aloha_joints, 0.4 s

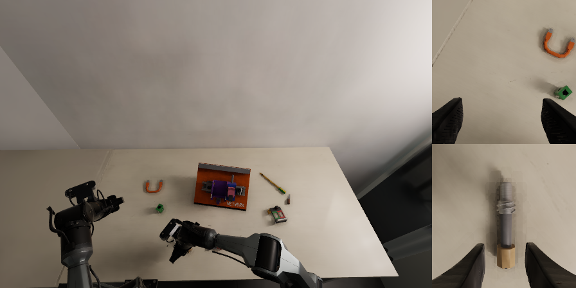R joints 72 126 -97 -1 55 14, 168 145 55, 10 16 -98, 83 -55 -1, 37. L joints 27 62 -60 -1 62 1, 234 416 269, 48 23 -85, 45 -89 2, 71. Camera -52 34 926, 67 -2 -74, -1 -100 2
[0.468, 1.078, -1.045, -0.022, 1.084, 0.014, 0.71, 1.264, 2.196, -1.686, -0.026, 0.964, 0.253, 0.37]

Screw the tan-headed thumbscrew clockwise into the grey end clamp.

[0.467, 1.080, -1.054, -0.005, 1.070, 0.003, 0.70, 1.268, 2.204, -1.694, -0.040, 0.952, 0.268, 0.36]
